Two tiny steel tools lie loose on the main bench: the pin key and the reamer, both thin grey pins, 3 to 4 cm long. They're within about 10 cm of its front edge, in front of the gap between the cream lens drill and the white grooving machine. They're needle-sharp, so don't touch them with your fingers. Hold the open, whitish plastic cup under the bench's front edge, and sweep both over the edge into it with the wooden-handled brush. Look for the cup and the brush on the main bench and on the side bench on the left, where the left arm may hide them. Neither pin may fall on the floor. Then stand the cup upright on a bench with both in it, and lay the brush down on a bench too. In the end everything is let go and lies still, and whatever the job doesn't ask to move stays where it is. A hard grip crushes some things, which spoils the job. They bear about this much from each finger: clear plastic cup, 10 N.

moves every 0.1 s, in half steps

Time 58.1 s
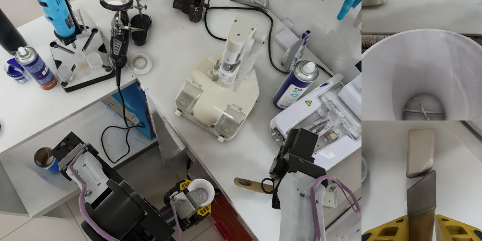C571 R571698267535593492482498402023 L519719270578529556560496420060

R533528493492500477490 L479450516505496516500
R523530492494498480490 L482444512504498517500
R516530495495500482490 L479448511506500520500
R510528493495500484490 L479456511506500520500
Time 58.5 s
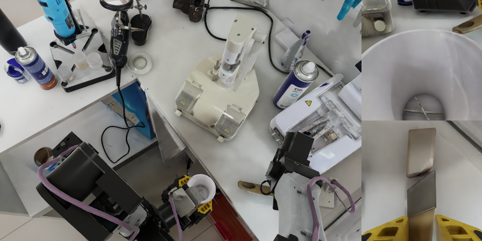C571 R575702267544589490482498402023 L518706271576530557561495421060

R507532496496500486490 L484452513504500521500
R502534496497500485490 L489452517504500524500
R499526496497498488490 L509466532503500522500
R501516497499500491490 L526484550503498519500
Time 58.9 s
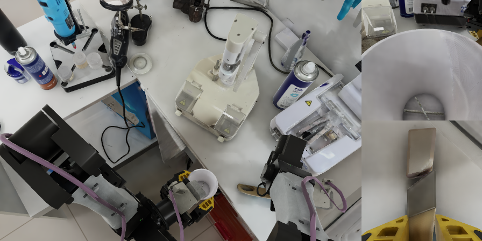C571 R576707266548587488483496402023 L519693273575533558563495422060

R502508499500502493490 L541512566506498520500
R501506497 L548524566507502517500
R498506494 L556520557502506511500
R496508493 L558518545500508507500
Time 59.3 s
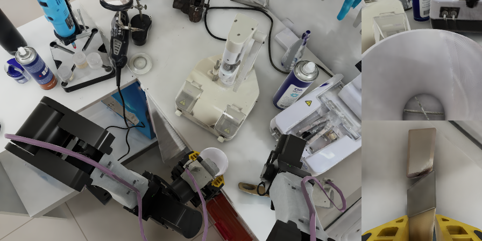C571 R577707267550586489482498402023 L525694286568536563568501426060

R495508492 L552514528499510506500
R496506493 L546516520498510504500
R498502497 L542520513499510503500
L537518509498508501500
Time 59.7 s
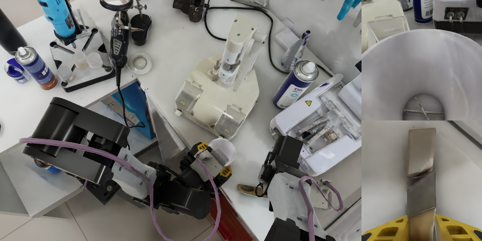C571 R577708266551585488481497402023 L529696292568537563567503426060

L530520502497508499500
L527520497496508498500
L521524496496506498500
L517526496496506501500
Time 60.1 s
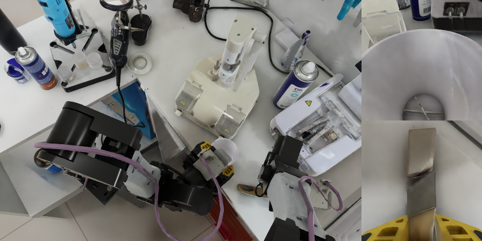C571 R577708266551585488481497402023 L531698292568537563567503425060

L517524496494504499500
L514524496494504499500
L512526497
L514520496
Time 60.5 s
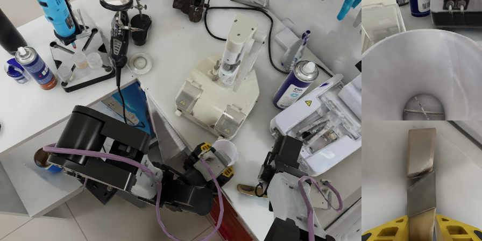C571 R576708266551585488481497402023 L531701292569537562566503425060

L512514497
L512510497
L512510497
L511512498
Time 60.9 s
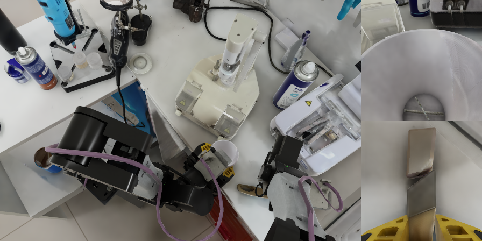C571 R576708266551585488481497402023 L531701292569537562566503425060

L511512498
L509510496
L508504497
L503504498
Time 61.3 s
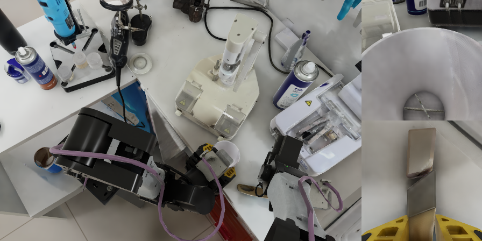C571 R576708266551585488481497402023 L533702292570538561565501424060

hold
hold
hold
hold
hold
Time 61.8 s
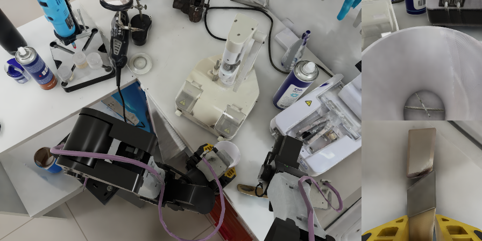C571 R576708266551585488481497402023 L533703292570538560565501424060

R500500500500500500524 L498500501503500501536
R500500500500500500524 L498500501503500501536
R500500500500500500521 L498500501501500502520
hold
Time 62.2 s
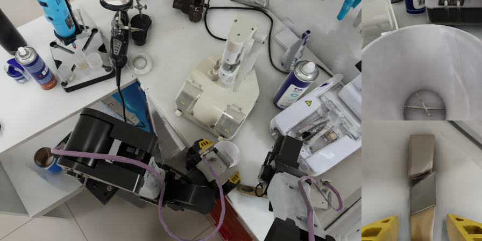C571 R576708266551585488481497402045 L533703292570538560565502424094

hold
hold
R499470498 L485492488
R498440497 L470484476
R499436498 L469482478
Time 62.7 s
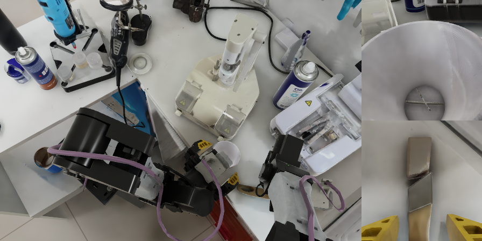C571 R576704266551585487481496402045 L531702290570539559564502423094

R497420495 L465476480
R489416483 L465478487502494499500
R485408474 L461476487502494499500
R487426477 L468480492502494499500
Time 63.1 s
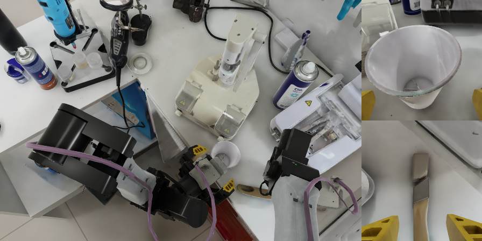C571 R576692265551585489482498402045 L528698286571539558563500422094

R484410472 L468462495503494501500
R480392463 L466442496504492502500
R483408470 L470434494504494499500
R489440476 L479440497504494499500
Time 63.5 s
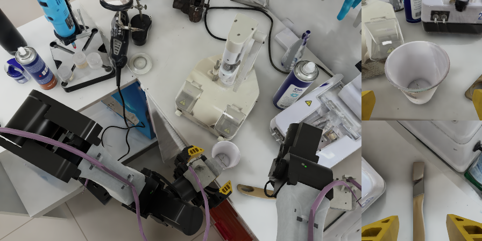C571 R574679264552585490483500402045 L526691284572538558563499423094

R491482475492502503500 L481464503507494503500
R494498480492502503500 L482478505507494507500
R498498489 L485476503505496504500
R498496494 L490472499
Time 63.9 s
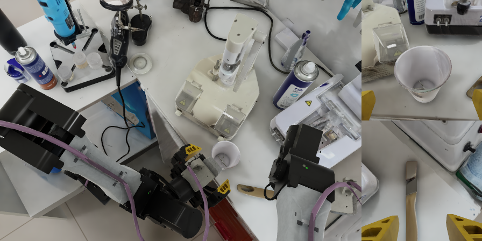C571 R573677261551585487482496402045 L523687284570540560564502423094

R501496497 L493470500
L493470497
L494472499502496496500
R501496502 L494476499502496496500
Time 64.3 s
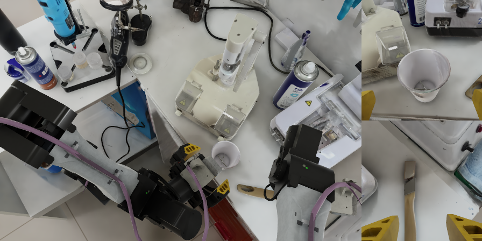C571 R573677261550585487482495402045 L523685283570540560564503423094

R501496502 L496480501502496496500
R501496502 L497482502501496494500
L498482501501498494500
L500482500502498492500
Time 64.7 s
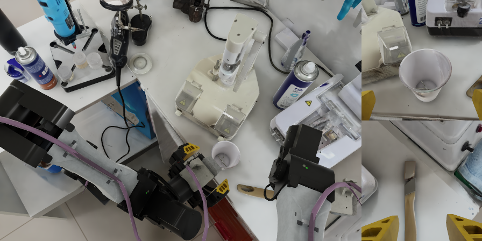C571 R573677261550585487482496402045 L522684284569540560564503424094

L500482500503498493500
L500486500501498494500
L500490500
L500494500
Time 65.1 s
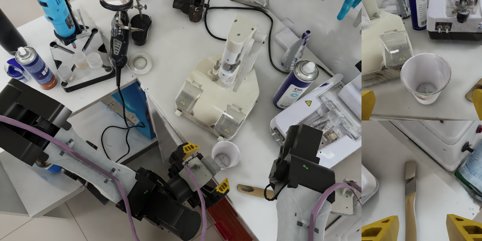C571 R573676261551585487482496402045 L522683284570538561565502424094

hold
hold
hold
hold
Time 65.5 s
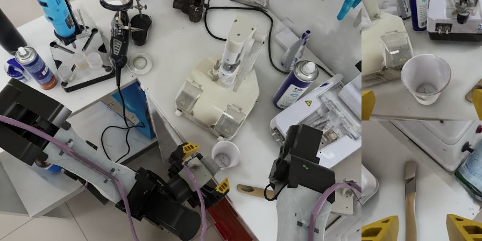C571 R573676261551585487482496402045 L522682284570538561565502424094

hold
hold
hold
hold
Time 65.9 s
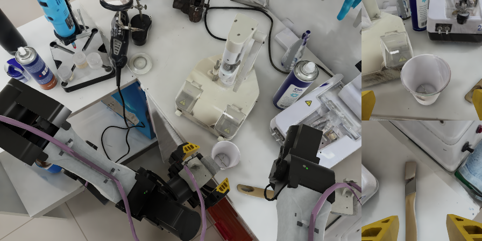C571 R573676261551585487482496402045 L522682284570538561565501424094

hold
hold
hold
hold
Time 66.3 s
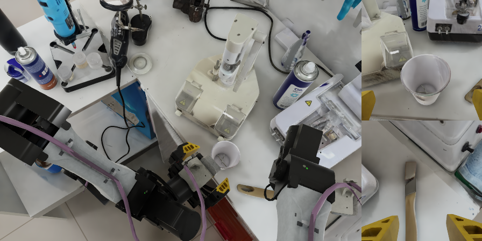C571 R573676261551585487482496402045 L522682284570538561565501424094

done
